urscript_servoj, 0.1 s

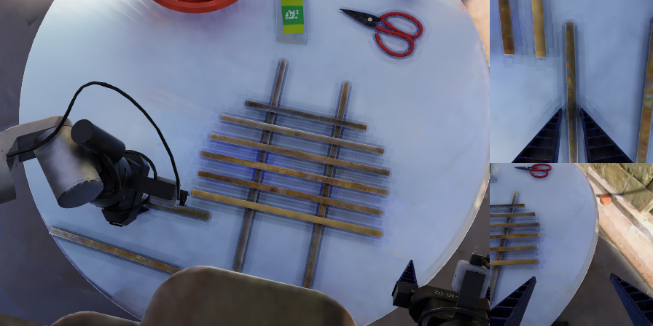R joints 42 -44 3 -145 -8 44 -57, 244 -315 131, 71 0 -71, 1 -100 0, 103. L joints -31 63 -57 -106 66 54 135, 267 193 16, -1 -33 -94, -100 2 0, 27. Camera 136 -15 1143, 21 5 -98, 21 -98 0
servoj([0.7391, -0.7682, 0.0567, -2.5230, -0.1477, 0.7598, -0.9933]) # right
rq_move(1) # right
servoj([-0.5468, 1.0976, -0.9954, -1.8548, 1.1507, 0.9367, 2.3511]) # left
rq_move(189) # left

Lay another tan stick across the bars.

servoj([-0.5431, 1.0968, -0.9972, -1.8511, 1.1483, 0.9315, 2.3543]) # left
rq_move(255) # left
